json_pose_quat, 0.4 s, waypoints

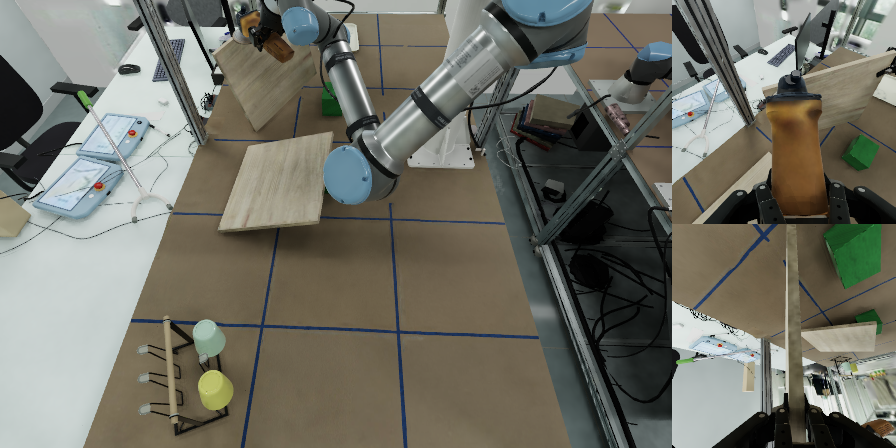R 594 -359 371, 49 72 -49, -79 61 10, 19. L 614 103 475, 36 -43 -82, -74 -67 2, 55. Camera 374 1121 1000, 3 -57 -82, -100 -3 -1
{"right": {"position": [0.594, -0.359, 0.371], "rotation": [0.429, -0.359, 0.786, 0.261], "gripper": 0.019}, "left": {"position": [0.614, 0.103, 0.475], "rotation": [0.131, 0.874, -0.385, 0.266], "gripper": 0.055}}

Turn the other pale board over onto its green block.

{"right": {"position": [0.603, -0.338, 0.391], "rotation": [0.405, -0.329, 0.815, 0.252], "gripper": 0.000}, "left": {"position": [0.599, 0.135, 0.462], "rotation": [0.120, 0.891, -0.359, 0.250], "gripper": 0.015}}
